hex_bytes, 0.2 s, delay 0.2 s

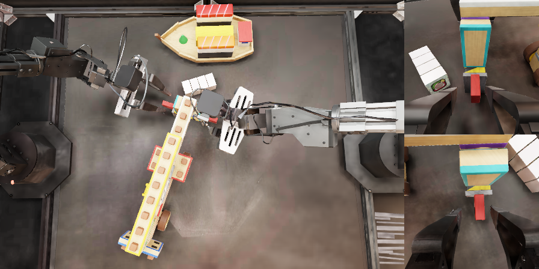R 31 641 119, -49 86 16, 32 0 95, 36. L -99 642 172, 83 49 -27, -32 2 -95, 36. Camera 697, 0 99 13, 100 0 0

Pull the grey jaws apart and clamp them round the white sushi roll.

7F47FC8028008008006447FD7FF80380080080061C
